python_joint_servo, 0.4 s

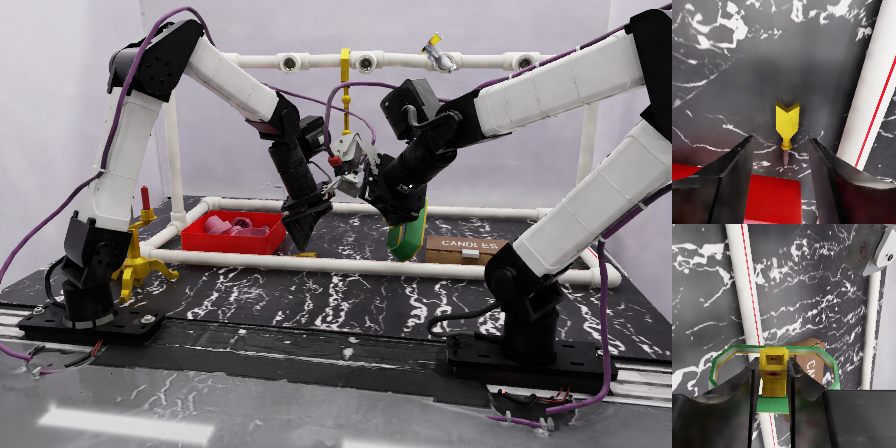R joints 51 53 31 -17 7 -49, 215 -115 138, 59 51 -63, 76 -7 65, 22. L joints -35 114 80 -39 14 46, 328 57 41, 9 -37 -92, -99 -14 -4, 47. Camera -589 -155 383, 94 15 -31, 16 -99 0
right.servo_j([0.897, 0.928, 0.542, -0.296, 0.128, -0.863])
right.gripper.move(0.022)
left.servo_j([-0.606, 1.985, 1.393, -0.683, 0.250, 0.797])
left.gripper.move(0.047)

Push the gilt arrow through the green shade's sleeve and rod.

right.gripper.move(0.008)
left.servo_j([-0.616, 2.044, 1.424, -0.690, 0.250, 0.797])
left.gripper.move(0.046)
